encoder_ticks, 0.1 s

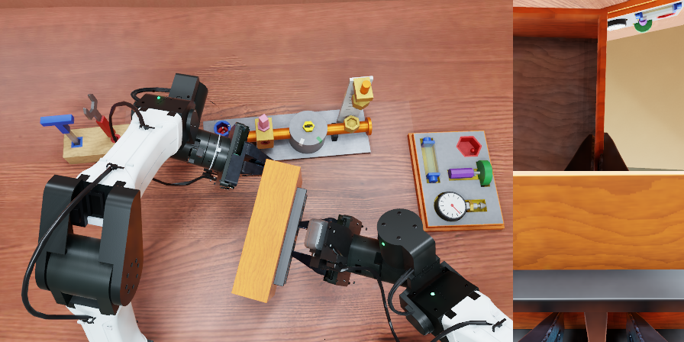R joints 34 61 15 20 -33 -27, 200 -12 142, 34 86 -38, 94 -29 19, 38. L joints -13 114 77 -56 73 -76, 308 15 166, -22 -93 -28, 94 -28 19, 4. Camera 37 41 896, 35 1 -94, -3 -100 -2
2437,2742,2216,2270,1677,1741,38,1904,3343,2922,1415,2883,1186,4

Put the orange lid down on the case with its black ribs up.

2437,2742,2216,2270,1677,1741,33,1904,3343,2922,1415,2883,1186,0
